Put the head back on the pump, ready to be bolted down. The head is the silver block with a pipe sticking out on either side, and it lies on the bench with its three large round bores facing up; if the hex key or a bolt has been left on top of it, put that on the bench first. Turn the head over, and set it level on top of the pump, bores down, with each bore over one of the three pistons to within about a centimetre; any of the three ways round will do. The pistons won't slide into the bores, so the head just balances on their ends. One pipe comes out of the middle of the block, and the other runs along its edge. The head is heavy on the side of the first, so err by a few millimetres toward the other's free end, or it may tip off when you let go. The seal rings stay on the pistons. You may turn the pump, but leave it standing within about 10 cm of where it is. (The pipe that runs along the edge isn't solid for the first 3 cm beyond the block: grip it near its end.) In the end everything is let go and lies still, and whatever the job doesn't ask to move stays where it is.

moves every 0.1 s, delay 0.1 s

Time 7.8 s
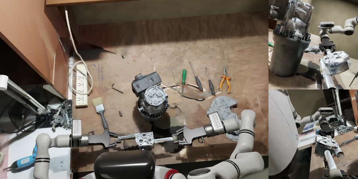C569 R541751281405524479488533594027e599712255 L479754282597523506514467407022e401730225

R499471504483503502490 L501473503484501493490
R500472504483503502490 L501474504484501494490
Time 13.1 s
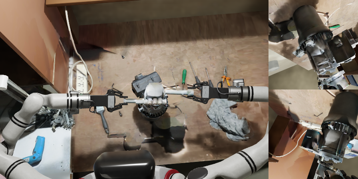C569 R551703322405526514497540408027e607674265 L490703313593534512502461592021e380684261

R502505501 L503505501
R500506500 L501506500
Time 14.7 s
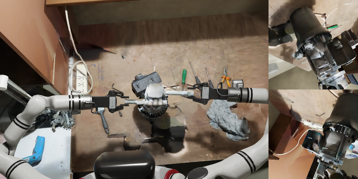C569 R551704322404524515497542409036e607676265 L490705313593533512503459591033e381686261

R502504501 L499501502
R499503499 L499501502
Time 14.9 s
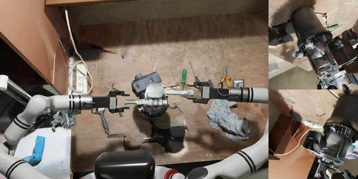C569 R551705322404525515497542409045e607676265 L491705313593534512503459591046e381686261

R501502500 L499501502
R502502501
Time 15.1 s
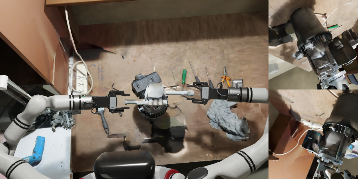C569 R551705322404525515497541409045e606676265 L490705313593534512503459591046e381686261

R504492499 L496492500499500502500
R506482499 L493482499499500504500
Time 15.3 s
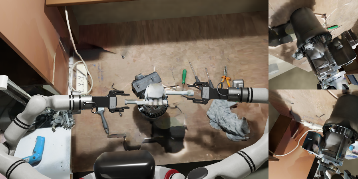C569 R552704322404526514497540409045e606676266 L490704313593535512503460592046e380683261

R510471500 L490472498500500505500
R512466499 L488468498500500507500
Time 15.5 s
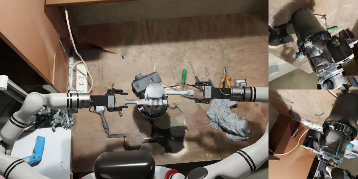C569 R554699322404526515497540408045e606674267 L488699313591539512504461592046e380678261

R513461498 L486463498500500508500
R513459498 L486460497500501508500
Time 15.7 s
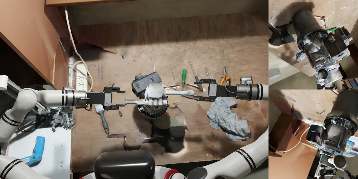C569 R557691322404525515496540409045e604671269 L485692313589544512506462592046e380670261

R507475499 L492476497500501505500
R501492499 L499492498
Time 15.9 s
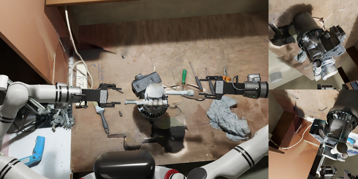C569 R559685321405525515496541409045e602669272 L483685313587547512508461592046e381665261

hold
hold
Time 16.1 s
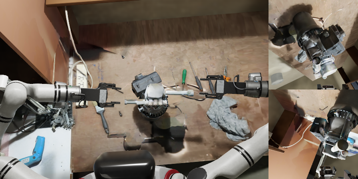C569 R559685321405525515496541409045e602669272 L483686312587547512508462592046e381664262

hold
hold
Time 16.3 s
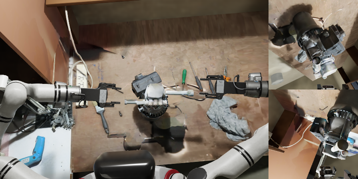C569 R559685321405525515496541409045e602669272 L483686312587547512508462592046e381664262

hold
hold
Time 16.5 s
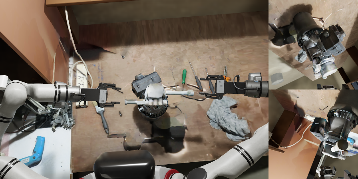C569 R559685321405525515496541409045e602669272 L483686312587548512509462592046e381664262

hold
hold
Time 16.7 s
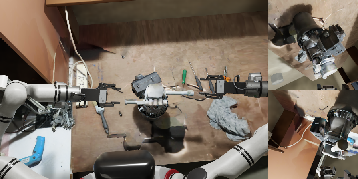C569 R559685321405525515496541409045e602669272 L483686312587548512509462592046e381664262

hold
hold
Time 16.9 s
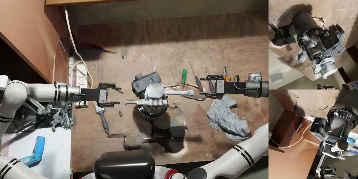C569 R559685321405526515496541409045e602669272 L483686312587548512509462592046e381664262

hold
hold
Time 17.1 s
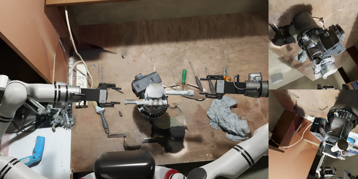C569 R559685321405526515496541409045e602669272 L483686312587548512509462592046e381664262

hold
hold
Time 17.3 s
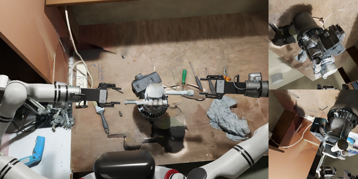C569 R559685321405526515496541409045e602669272 L483686312587548512509462592046e381664262

done
